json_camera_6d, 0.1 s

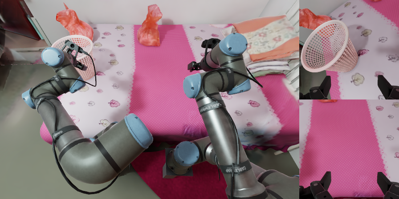R 262 -152 782, -2 7 100, 100 6 2, 88. L -432 -219 876, -15 -18 97, 85 47 22, 88. Camera 1527, 3 -55 -83
{"right": {"position": [0.262, -0.152, 0.782], "rotation": [0.055, -0.996, 0.068, 0.998, 0.056, 0.019], "gripper": 0.088}, "left": {"position": [-0.432, -0.219, 0.876], "rotation": [0.499, -0.863, -0.082, 0.853, 0.472, 0.221], "gripper": 0.088}}

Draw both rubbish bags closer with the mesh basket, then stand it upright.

{"right": {"position": [0.262, -0.152, 0.782], "rotation": [0.055, -0.996, 0.068, 0.998, 0.056, 0.019], "gripper": 0.088}, "left": {"position": [-0.445, -0.225, 0.900], "rotation": [0.644, -0.761, -0.086, 0.741, 0.591, 0.318], "gripper": 0.088}}
